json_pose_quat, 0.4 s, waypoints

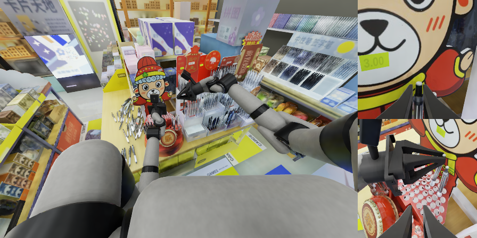R 579 46 332, 12 84 -53, 99 -15 -1, 10. L 635 163 269, 100 -4 7, -4 -100 2, 10. Base. Camera 64 63 676, 71 -3 -71, -2 -100 2
{"right": {"position": [0.579, 0.046, 0.332], "rotation": [0.320, -0.663, -0.569, -0.367], "gripper": 0.010}, "left": {"position": [0.635, 0.163, 0.269], "rotation": [0.021, 0.681, -0.007, 0.732], "gripper": 0.010}, "base": [0.000, 0.000, 0.000]}

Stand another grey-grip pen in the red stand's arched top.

{"right": {"rotation": [0.321, -0.663, -0.568, -0.366], "gripper": 0.011}, "left": {"position": [0.634, 0.162, 0.258], "gripper": 0.000}}
